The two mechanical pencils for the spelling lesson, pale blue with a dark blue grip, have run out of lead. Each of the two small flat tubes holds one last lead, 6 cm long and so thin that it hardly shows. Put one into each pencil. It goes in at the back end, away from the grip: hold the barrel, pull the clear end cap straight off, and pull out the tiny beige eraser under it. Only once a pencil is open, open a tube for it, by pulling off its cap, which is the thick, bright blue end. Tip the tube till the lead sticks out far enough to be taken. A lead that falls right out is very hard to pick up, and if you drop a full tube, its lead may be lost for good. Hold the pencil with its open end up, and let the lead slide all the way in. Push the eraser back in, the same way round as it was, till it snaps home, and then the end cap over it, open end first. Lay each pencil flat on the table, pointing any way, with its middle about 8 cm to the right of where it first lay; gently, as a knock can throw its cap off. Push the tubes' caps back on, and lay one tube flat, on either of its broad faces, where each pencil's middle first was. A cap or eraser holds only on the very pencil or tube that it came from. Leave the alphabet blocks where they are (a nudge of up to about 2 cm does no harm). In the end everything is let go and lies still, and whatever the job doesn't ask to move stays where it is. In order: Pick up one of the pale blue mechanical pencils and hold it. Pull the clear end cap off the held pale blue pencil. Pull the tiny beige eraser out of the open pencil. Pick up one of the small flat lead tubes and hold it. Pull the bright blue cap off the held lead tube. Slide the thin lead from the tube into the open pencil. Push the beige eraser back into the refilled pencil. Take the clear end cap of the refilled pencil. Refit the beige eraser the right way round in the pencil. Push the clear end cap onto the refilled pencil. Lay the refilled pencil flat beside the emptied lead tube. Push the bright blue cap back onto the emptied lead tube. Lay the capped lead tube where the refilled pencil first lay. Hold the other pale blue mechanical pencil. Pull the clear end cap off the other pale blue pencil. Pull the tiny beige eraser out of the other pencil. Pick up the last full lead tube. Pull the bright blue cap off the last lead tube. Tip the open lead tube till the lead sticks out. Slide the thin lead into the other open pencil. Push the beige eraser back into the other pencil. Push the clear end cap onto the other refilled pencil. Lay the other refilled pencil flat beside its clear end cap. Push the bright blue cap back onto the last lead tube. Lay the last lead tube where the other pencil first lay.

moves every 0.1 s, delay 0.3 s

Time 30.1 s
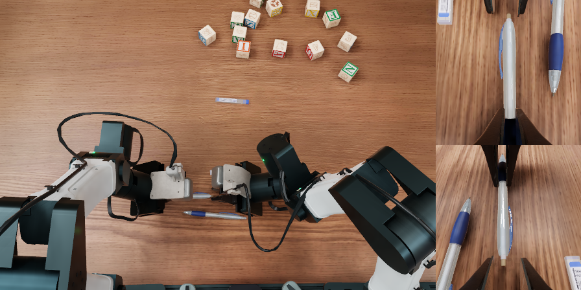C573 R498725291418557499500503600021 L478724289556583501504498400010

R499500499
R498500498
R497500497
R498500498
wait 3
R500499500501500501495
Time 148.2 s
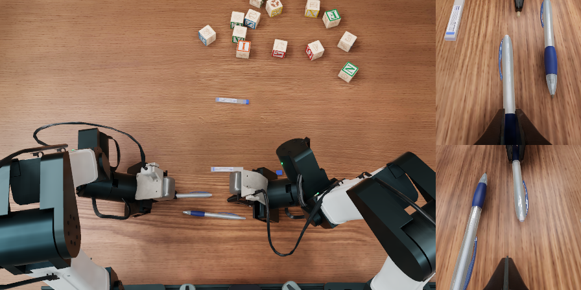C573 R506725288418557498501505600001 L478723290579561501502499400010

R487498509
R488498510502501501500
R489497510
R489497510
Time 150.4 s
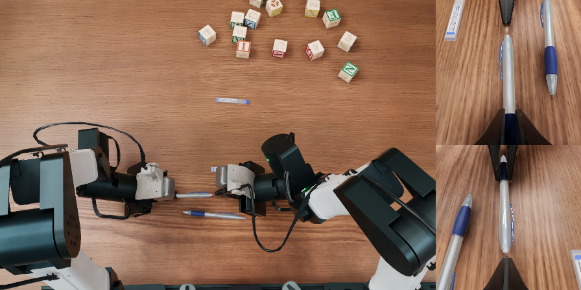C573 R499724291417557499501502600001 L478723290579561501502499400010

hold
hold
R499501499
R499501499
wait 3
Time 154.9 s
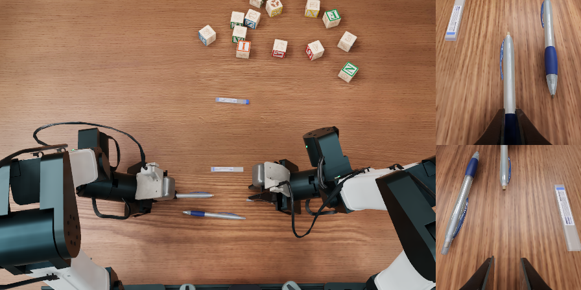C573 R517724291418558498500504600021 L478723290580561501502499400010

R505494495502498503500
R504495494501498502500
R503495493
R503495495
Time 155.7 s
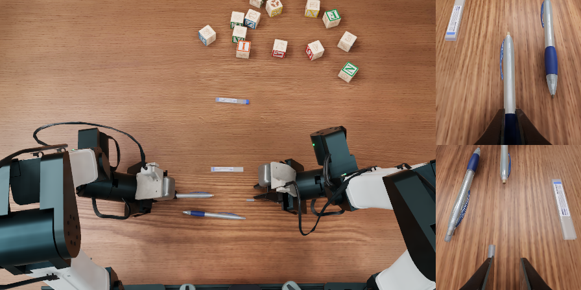C573 R520723292418558498500503600021 L478723290580561501502499400010

hold
hold
hold
hold
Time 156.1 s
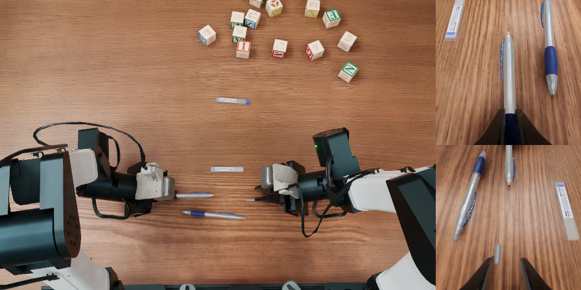C573 R520722290417556497499503600021 L478723290580561501502499400010

R498501500500501500500
R496501500500502500500
R494502499
R493504498499503500500
R492506496498503499500
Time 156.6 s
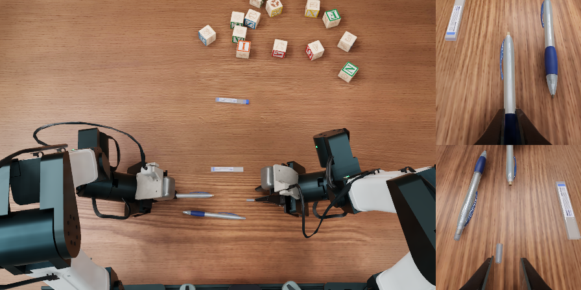C573 R520722290417556497499503600021 L478723290579561501502499400010

R494509495497502498500
R496511495496502497500
R498511496496502497500
R499512496496502497500
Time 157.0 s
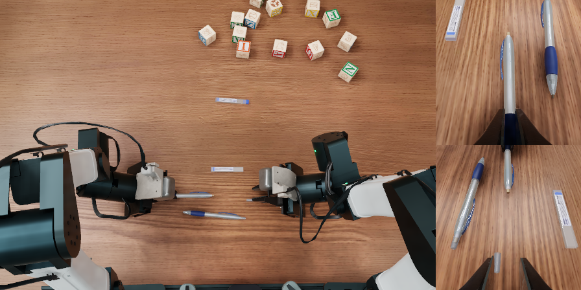C573 R518722290416554501500499600021 L478723290579561501502499400010

R499511497496501497500
R499510498497501497500
R499509498497501497500
R499508498497501497500
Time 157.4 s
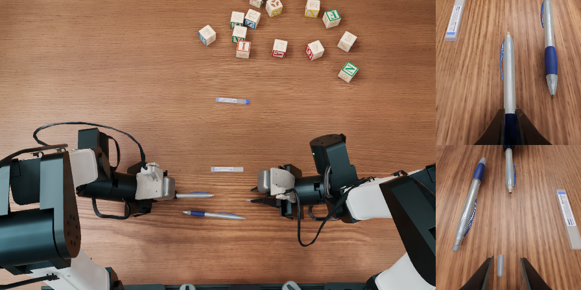C573 R518722290416554501501500600021 L478723290579561501502499400010

R499508498497501497500
R499506500
R499504501
R499501502
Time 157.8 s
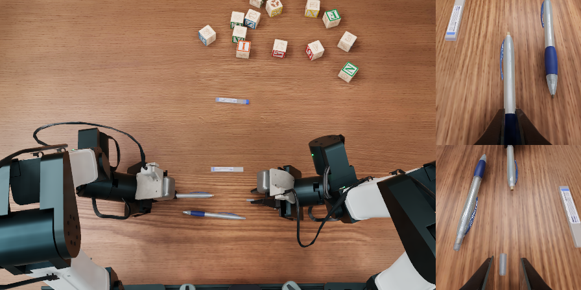C573 R518723289416555500501501600021 L478723290579561501502499400010

R499500502
R499499502
R499499502
R499499502
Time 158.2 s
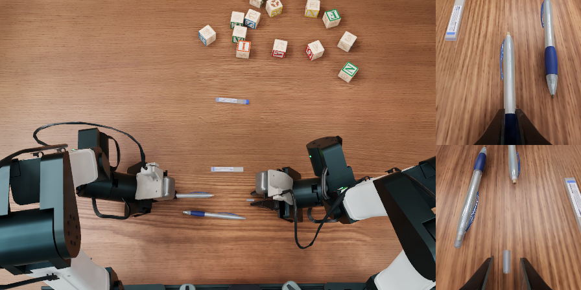C573 R518725288418557499502504600021 L478723290579561501502499400010

R499499502
R499499502
R499499502
R499499502
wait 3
R500499500500500501495
R500500500500500501495
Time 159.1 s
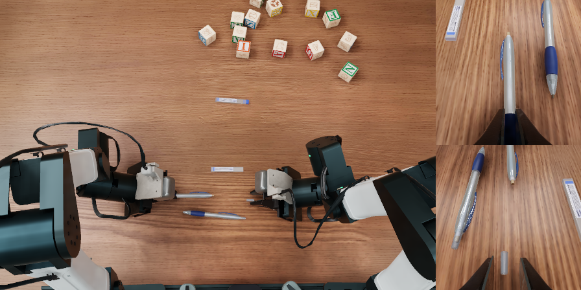C573 R518725289418557500502503600021 L478723290579561501502499400010

R500500499500500501495
R501500498499500500495
R501500498499499500495
R501500498499499500495
R500499500500500501495
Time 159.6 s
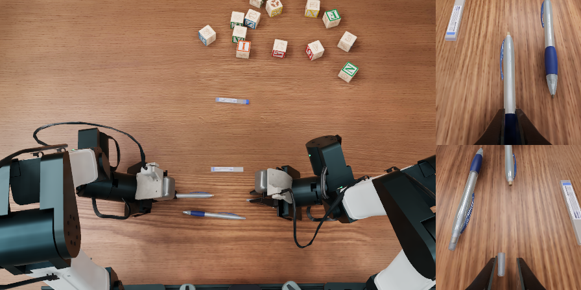C573 R518725289417556501502502600015 L478723290579561501502499400010

R500499500501500501495
R500499499500500501495
hold
hold
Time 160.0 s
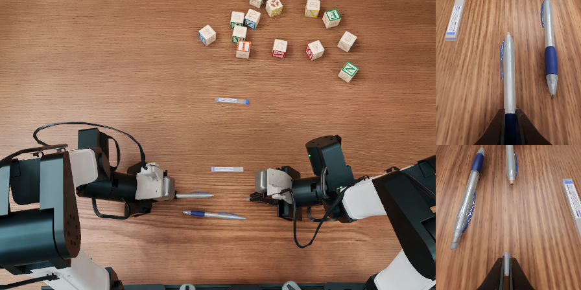C573 R518725289418557500502503600006 L478723290579561501502499400010

hold
R501501499500500500508
hold
hold
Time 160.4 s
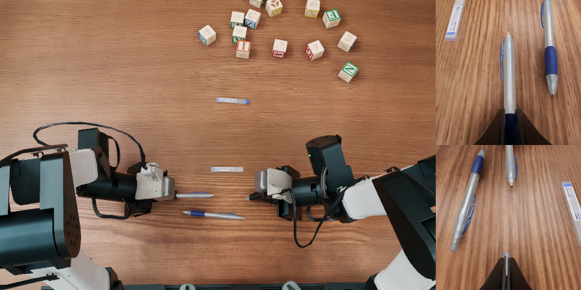C573 R517725289417556500502503600004 L478723290579561501502499400010

R501501498
R501501498
R501501498
hold
hold
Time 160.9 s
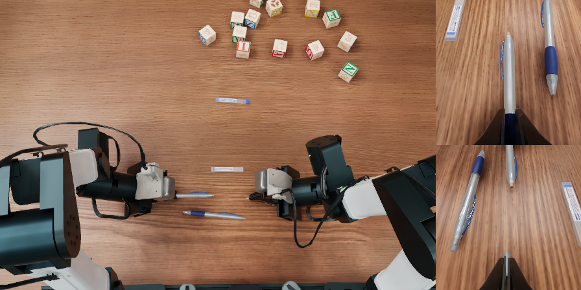C573 R517725289417556500502503600004 L478723290579561501502499400010

R501498499499500497500 L500500500500500500514
R501495498497501494500 L500500500500500500506
R492492503499501482500
R482490510503500471500
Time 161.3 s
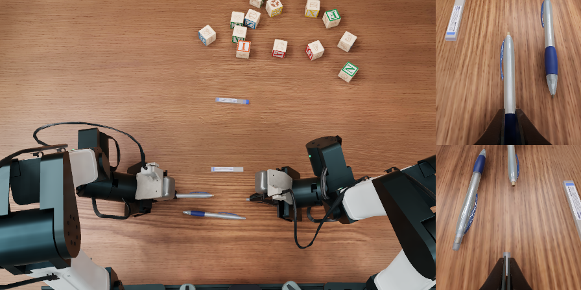C573 R518725288417556499502504600004 L478723290579561501502499400013

R472486520509499465500
R470483528512500463500
R470484531513501468500
R470487531514501475500
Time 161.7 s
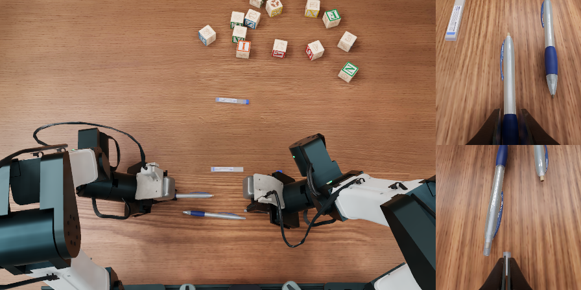C573 R516724283427568489499514599004 L478723290579561501502499400017

R480497524510503484500
R486502517508503492500
R492502513506503496500
R492501510504502497500
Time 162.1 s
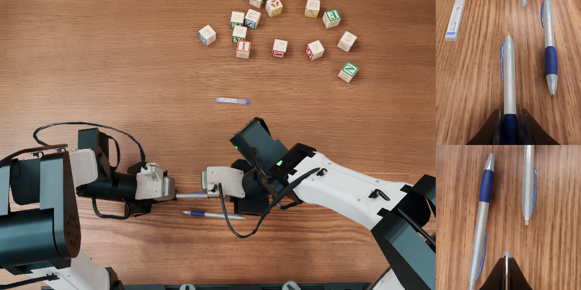C573 R505719287456590491495508600004 L478723290579561501502499400017

R492498510504501499500
R492496509504501500500
R493495509504501500500
R494495508504501500500
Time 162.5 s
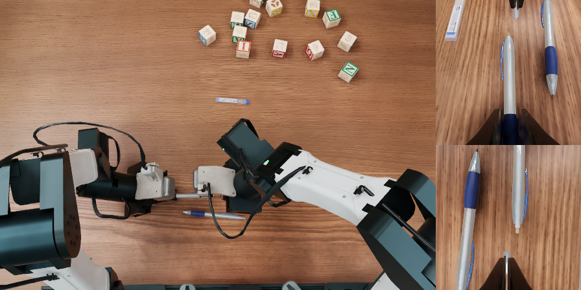C573 R504722289461592494497506600004 L478723290579561501502499400017

R494495508504501499500
R494495508504501499500
R495496507503501500500
R498498504
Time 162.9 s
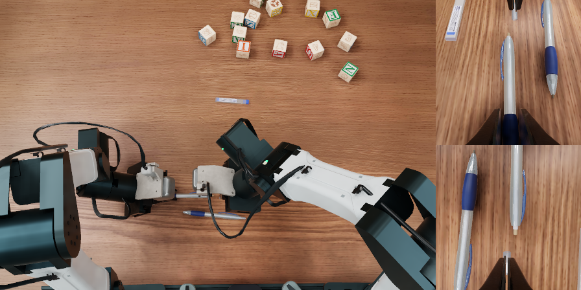C573 R503722289461592494498505600004 L478723290579561501502499400017

R499500502
hold
hold
hold
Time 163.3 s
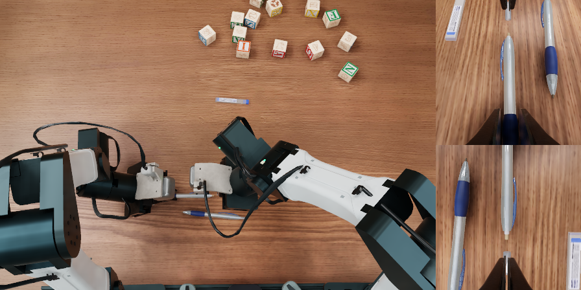C573 R502721291462592497498503600004 L478723290579561501502499400017

hold
R499500499
R498501499
R497502499
R497503499
R498502499
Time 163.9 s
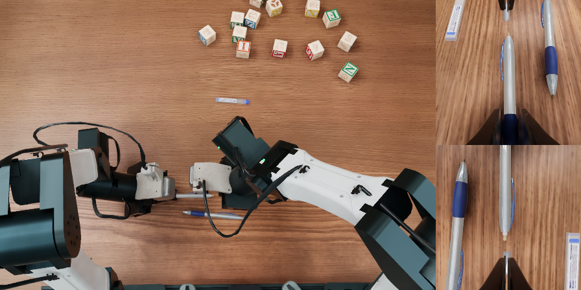C573 R502721291462592497499502600004 L478723290579561501502499400017

R498502499
hold
hold
hold
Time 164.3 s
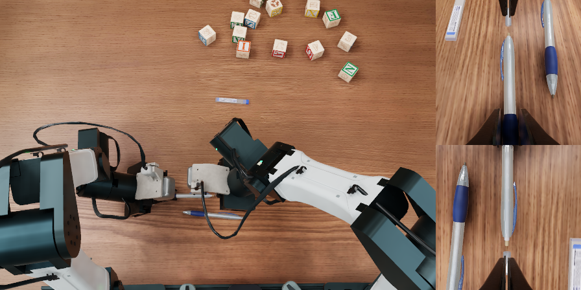C573 R501721291461592497498502600004 L478723290579561501502499400017

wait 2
R499502500
R499502500
R499503499
hold
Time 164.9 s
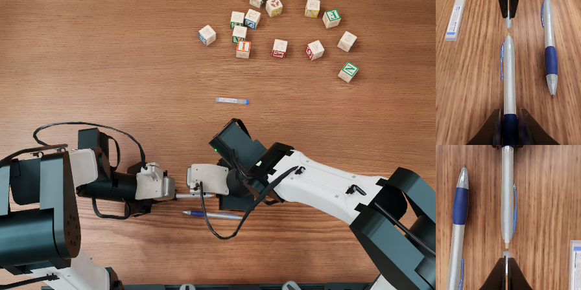C573 R501722291461592497499502600004 L478723290579561501502499400017

hold
hold
hold
R501501500
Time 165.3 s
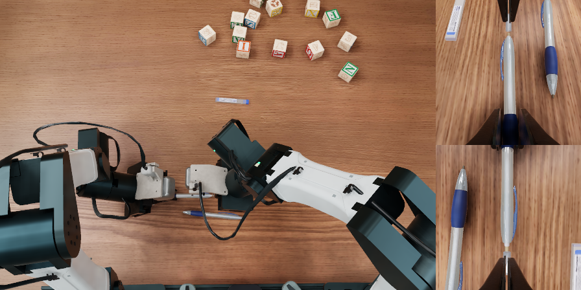C573 R500722291461592497499502600004 L478723290579561501502499400017

R501502500
R501503499
R502503499
R503503499
R503503498
R503503498
R503503498
R503503498
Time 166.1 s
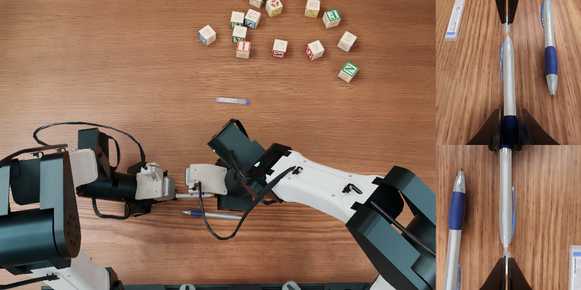C573 R500723291461592498499502600004 L478723290579561501502499400017

R503503498
R503503498
R503503498
R503503498
R503503498
R502502498
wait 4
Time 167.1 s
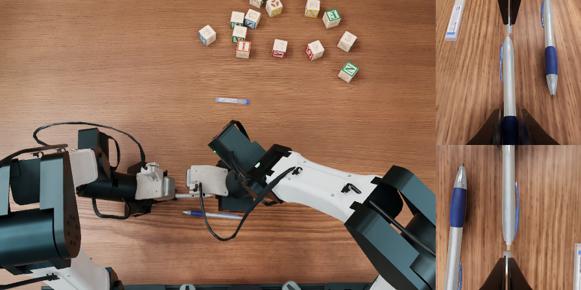C573 R500723290462592497499502600004 L478723290579561501502499400017

R499500501
R498500501
R498500501
R498499501
R497499501
R497499501
R498499501
R498498501
R498498501
R498498501
R498498501
R498498501
R498498501
R498498502
R498498502
R498498502
R499499501
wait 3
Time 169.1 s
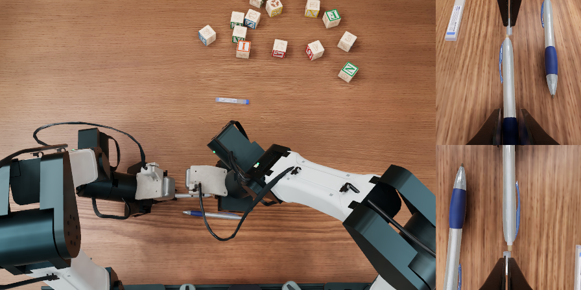C573 R500724290462592497498502600004 L478723290579561501502499400017

R500499501
R500498501
R499497501
R500497501
R501498501
R502499500
R502500499
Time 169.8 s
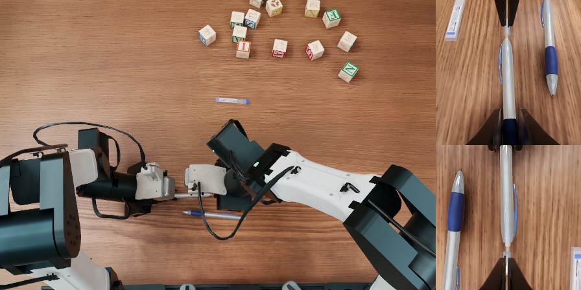C573 R499723291461592498498502600004 L478723290579561501502499400017

R503500499
R503500499
R503500499
R502500499
hold
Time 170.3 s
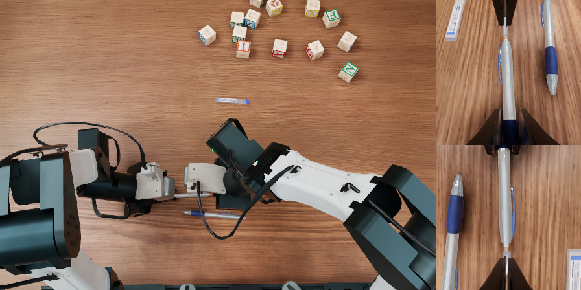C573 R499723291461592498498502600004 L478723290579561501502499400017

hold
R501500501
R500501501
R499501501
R499502501
R499502501
R499502502
R499502501
R499502502
R499502501
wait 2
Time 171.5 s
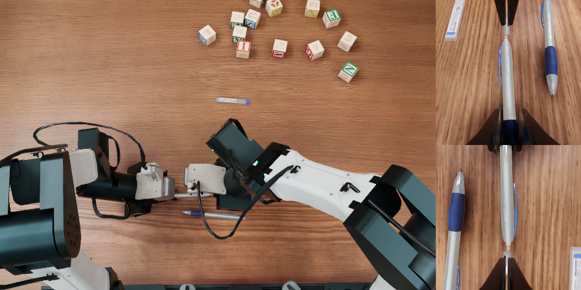C573 R500723291462592497499502600004 L478723290579561501502499400017

hold
hold
hold
hold
hold
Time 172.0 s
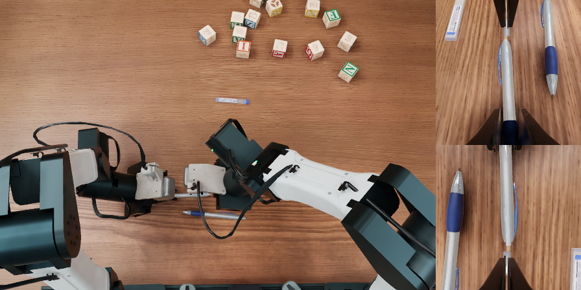C573 R499723291462592497499502600004 L478723290579561501502499400017

R500500501
R499500501
hold
R499500501
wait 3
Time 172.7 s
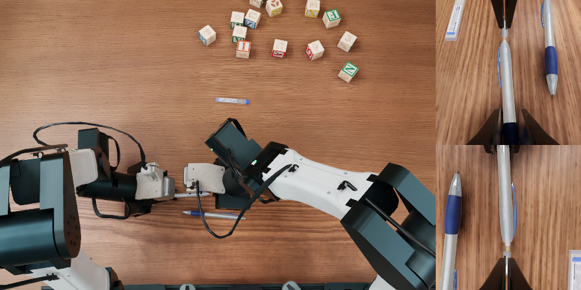C573 R499723291461592497499502600004 L478723290579561501502499400017

hold
L499500500500499500500
R499501500 L499500500500497500500
L499500499500496500500
R499502500 L498500498499495499500
L498499498498496499500
L497499499499496499500
